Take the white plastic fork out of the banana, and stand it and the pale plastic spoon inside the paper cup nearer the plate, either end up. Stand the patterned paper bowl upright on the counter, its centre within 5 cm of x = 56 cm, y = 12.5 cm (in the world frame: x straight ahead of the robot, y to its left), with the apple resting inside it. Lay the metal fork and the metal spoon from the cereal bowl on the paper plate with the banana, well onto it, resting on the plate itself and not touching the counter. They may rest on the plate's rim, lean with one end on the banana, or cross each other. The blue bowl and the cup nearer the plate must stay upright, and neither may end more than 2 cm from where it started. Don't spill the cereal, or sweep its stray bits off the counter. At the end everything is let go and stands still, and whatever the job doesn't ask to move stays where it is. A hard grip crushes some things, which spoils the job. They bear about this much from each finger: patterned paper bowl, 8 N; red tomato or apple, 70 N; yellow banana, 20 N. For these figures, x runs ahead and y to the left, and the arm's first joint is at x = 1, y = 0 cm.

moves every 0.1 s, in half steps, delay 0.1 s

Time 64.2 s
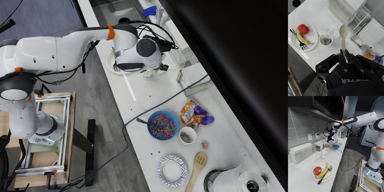C564 R511704393518591538591499459015e384625339

R503500484495506503490
R506496484493506502490
R506494487496504502490
R505492494
R504492498
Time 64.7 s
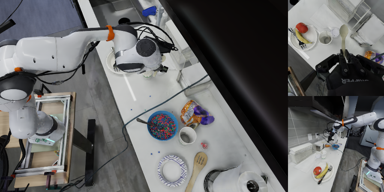C564 R510705391518592535590499457015e384625339

R504492501
R503496503
hold
hold
hold
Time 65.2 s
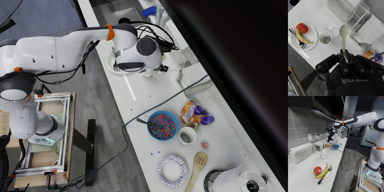C564 R511704391517592535590499457015e384625339

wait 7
R502504501497498500490e503502503
R496508505491492498490e502502504
R491514508483482496490e502502507
R483520514474472494490e501502511
R476524519467460490490e498502514
R472528524459450489490e497502519
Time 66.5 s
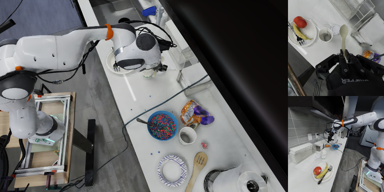C564 R509707392516595527593494465015e384625341

R469528527454442487490e497502521
R469528527446434486490e496502523
R472522526442430485490e493502523
R477516527439426482490e492502525
R481508528437422481490e489500525
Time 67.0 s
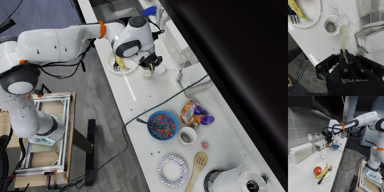C564 R504711396520598500598480505015e384625345

R486500532436422482490e488500524
R487494536436422482490e486500522
R489486541436424482490e485500521
R491480545439426482490e483498520
R491476548442432485490e483498517
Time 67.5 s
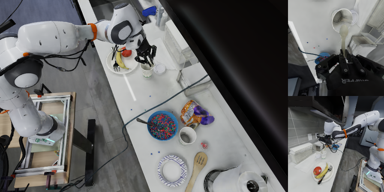C564 R503710403540588474580480556015e382626350

R491474550446438486490e484498515
R491474548451444487490e484498513
R489476543458452488490e485496508
R489482535467462493490e488496505
R488490524476472498490e489496501
